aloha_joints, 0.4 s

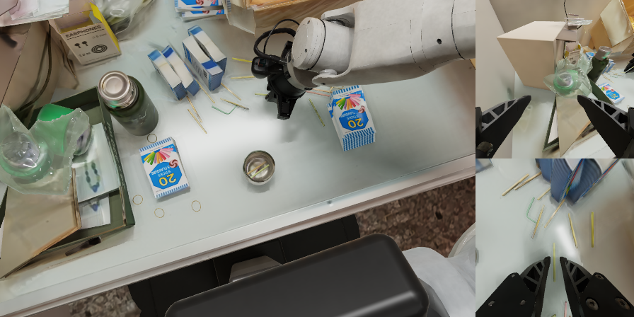R joints -10 -45 -39 -94 68 27 4, 365 -147 14, 13 28 -95, 90 -43 0, 19. L joints 130 -75 -151 -121 -7 30 -72, 250 416 229, 75 -29 -59, -37 -93 0, 82. Camera 110 13 890, 17 -6 -98, -32 -95 0
[2.266, -1.303, -2.636, -2.112, -0.129, 0.515, -1.260, 1.00, -0.167, -0.789, -0.681, -1.647, 1.186, 0.466, 0.067, 0.23]

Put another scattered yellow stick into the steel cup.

[2.266, -1.303, -2.636, -2.112, -0.129, 0.515, -1.260, 1.00, -0.175, -0.795, -0.682, -1.637, 1.184, 0.459, 0.066, 0.24]
